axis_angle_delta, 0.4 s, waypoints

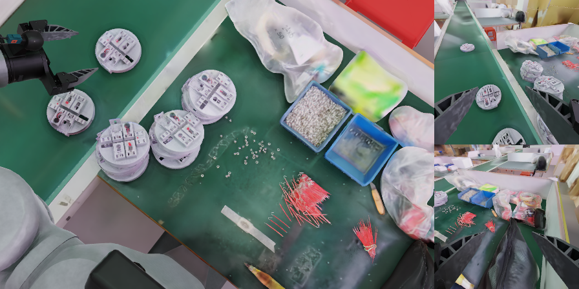R 250 -402 175, 74 31 -60, 38 -92 0, 82. L 254 403 177, 75 -31 -59, -37 -93 1, 83. Camera 149 -3 965, 15 12 -98, 61 -79 0

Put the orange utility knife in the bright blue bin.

right position: 2.3 2.0 -1.2; rotation: -0.58 0.69 0.44 5.7; gripper: 2.8
left position: -1.2 -2.4 -0.4; rotation: 0.35 0.14 -0.93 13.6; gripper: 6.0
